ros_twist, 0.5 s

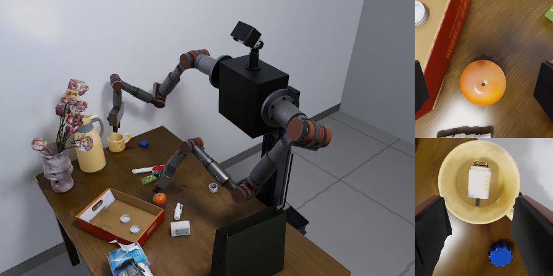R 567 -607 146, 12 -11 -99, -60 -80 2, 41. L 568 -38 133, 37 -34 -86, -69 -73 0, 72. Base. Head 0 50. Camera 1067 1201 1307, -44 -70 -56, -85 53 0

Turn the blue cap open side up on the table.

right_twist: {linear: {x: -0.063, y: 0.024, z: 0.005}, angular: {x: 0.03, y: 0.09, z: 0.32}}
right_gripper: {position: 0.041}
left_twist: {linear: {x: 0.000, y: 0.000, z: 0.000}, angular: {x: 0.00, y: 0.00, z: 0.00}}
left_gripper: {position: 0.072}
cmd_vel: {linear: {x: 0.000, y: 0.000}, angular: {z: 0.000}}
head: {pan: 0.00, tilt: 0.00}
